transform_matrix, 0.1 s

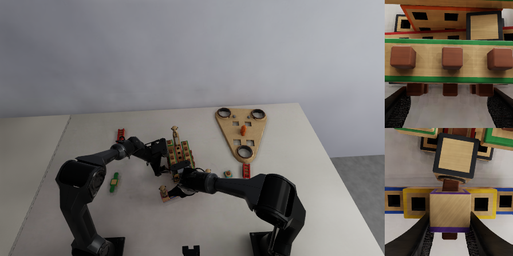R 211 -5 83, 23 9 -97, 33 -95 -1, 31. L 348 94 65, 10 -51 -85, -98 -19 0, 77. Camera -96 -35 887, 62 0 -79, -3 -100 -3
right matrix: 0.917 0.325 0.230 0.211 0.313 -0.945 0.090 -0.005 0.247 -0.011 -0.969 0.083; gripper: 0.031
left matrix: 0.165 -0.981 0.103 0.348 -0.837 -0.194 -0.511 0.094 0.522 -0.002 -0.853 0.065; gripper: 0.077

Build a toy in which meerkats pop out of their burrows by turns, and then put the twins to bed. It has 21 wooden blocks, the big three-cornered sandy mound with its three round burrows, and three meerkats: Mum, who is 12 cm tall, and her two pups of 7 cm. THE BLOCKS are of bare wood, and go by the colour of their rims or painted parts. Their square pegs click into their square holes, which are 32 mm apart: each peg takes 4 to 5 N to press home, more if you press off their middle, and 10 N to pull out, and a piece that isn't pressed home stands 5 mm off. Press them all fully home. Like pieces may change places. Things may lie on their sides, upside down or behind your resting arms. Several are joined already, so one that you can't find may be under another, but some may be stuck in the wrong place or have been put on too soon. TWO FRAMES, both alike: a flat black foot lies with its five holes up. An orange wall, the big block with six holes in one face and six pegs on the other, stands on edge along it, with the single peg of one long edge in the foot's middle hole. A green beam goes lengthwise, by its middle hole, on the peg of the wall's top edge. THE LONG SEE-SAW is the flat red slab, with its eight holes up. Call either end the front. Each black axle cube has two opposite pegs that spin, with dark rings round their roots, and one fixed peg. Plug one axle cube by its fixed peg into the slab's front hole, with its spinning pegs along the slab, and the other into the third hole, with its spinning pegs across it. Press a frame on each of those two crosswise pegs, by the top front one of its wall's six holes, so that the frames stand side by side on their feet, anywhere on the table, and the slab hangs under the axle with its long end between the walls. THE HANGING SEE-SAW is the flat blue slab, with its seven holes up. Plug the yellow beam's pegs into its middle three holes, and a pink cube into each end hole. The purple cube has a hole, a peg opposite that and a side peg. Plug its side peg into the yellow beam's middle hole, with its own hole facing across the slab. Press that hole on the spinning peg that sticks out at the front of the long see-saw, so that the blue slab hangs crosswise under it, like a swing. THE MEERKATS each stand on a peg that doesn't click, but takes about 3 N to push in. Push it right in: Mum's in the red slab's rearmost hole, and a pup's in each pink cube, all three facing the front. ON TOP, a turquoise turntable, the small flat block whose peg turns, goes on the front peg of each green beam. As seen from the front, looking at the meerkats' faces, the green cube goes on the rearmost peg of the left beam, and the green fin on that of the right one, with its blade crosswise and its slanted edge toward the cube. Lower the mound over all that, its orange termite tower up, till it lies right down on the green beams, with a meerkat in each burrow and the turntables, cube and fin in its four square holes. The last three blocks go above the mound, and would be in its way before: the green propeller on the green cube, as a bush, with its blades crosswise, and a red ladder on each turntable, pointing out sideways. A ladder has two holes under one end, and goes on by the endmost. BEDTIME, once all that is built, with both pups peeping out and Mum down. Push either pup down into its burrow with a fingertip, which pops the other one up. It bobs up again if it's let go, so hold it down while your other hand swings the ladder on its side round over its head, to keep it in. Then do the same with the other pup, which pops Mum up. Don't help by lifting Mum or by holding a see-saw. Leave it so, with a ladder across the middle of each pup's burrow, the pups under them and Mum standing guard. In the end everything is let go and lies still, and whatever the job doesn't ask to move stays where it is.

right matrix: 0.929 0.296 0.221 0.219 0.280 -0.955 0.103 0.004 0.242 -0.034 -0.970 0.089; gripper: 0.000
left matrix: 0.153 -0.984 0.087 0.345 -0.838 -0.176 -0.517 0.092 0.524 0.006 -0.852 0.066; gripper: 0.036
